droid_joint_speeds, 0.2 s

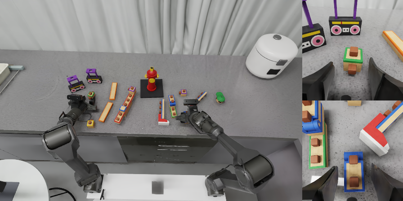R joints 27 77 -47 -20 34 37, 312 -179 37, 55 6 -83, 8 -100 -2, 54. L joints 30 97 -41 62 -43 -38, 416 385 24, 91 -15 -40, -16 -99 1, 58. Camera -145 11 870, 55 1 -83, 3 -100 0

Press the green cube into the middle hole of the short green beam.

[0.00, 0.11, -0.04, -0.01, 0.01, 0.02, 0.44, -0.04, 0.08, -0.09, 0.02, 0.03, -0.02, 0.43]
